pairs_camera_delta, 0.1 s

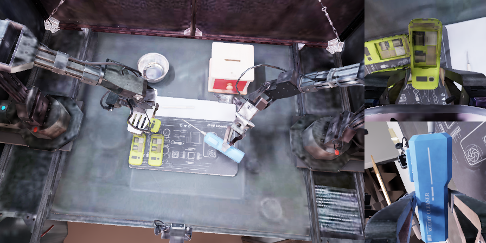R 137 80 795, -59 78 21, 35 2 93, 35. L -108 6 851, -2 37 93, 29 -89 36, 46. Camera 865, 2 -37 -93

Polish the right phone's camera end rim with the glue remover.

R: position x=+4 y=-2 z=-6 rotation rx=+0.5 ry=-1.2 rz=+0.9 grip=-35 | L: position x=+27 y=+33 z=-6 rotation rx=-0.8 ry=+8.3 rz=+23.5 grip=-45
